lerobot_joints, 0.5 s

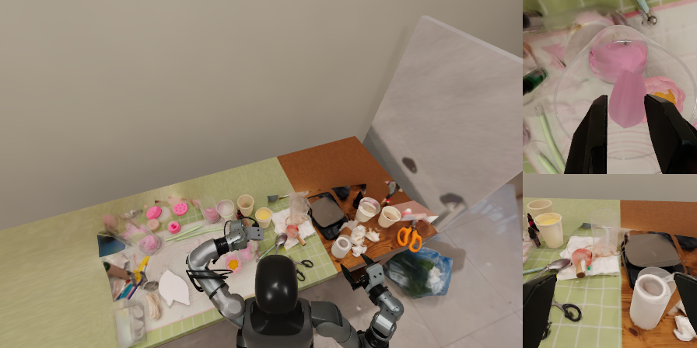R joints 10 -40 -90 -42 53 72 69, 176 -268 236, 87 42 -24, 43 -90 -2, 82. L joints -110 66 -80 -20 -28 74 -74, 269 137 125, 4 -7 -100, -99 -15 -3, 26. Camera -110 37 1085, 62 3 -78, 4 -100 -1
{"right_j1.pos": 9.7, "right_j2.pos": -40.2, "right_j3.pos": -90.4, "right_j4.pos": -42.4, "right_j5.pos": 52.5, "right_j6.pos": 72.4, "right_j7.pos": 68.8, "right_grip.pos": 100, "left_j1.pos": -109.9, "left_j2.pos": 65.8, "left_j3.pos": -79.5, "left_j4.pos": -19.6, "left_j5.pos": -27.9, "left_j6.pos": 74.5, "left_j7.pos": -74.1, "left_grip.pos": 32}

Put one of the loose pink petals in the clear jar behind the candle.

{"right_j1.pos": 9.7, "right_j2.pos": -40.2, "right_j3.pos": -90.4, "right_j4.pos": -42.4, "right_j5.pos": 52.5, "right_j6.pos": 72.4, "right_j7.pos": 68.8, "right_grip.pos": 100, "left_j1.pos": -106.9, "left_j2.pos": 59.5, "left_j3.pos": -83.2, "left_j4.pos": -15.2, "left_j5.pos": -26.4, "left_j6.pos": 74.8, "left_j7.pos": -71.7, "left_grip.pos": 23}
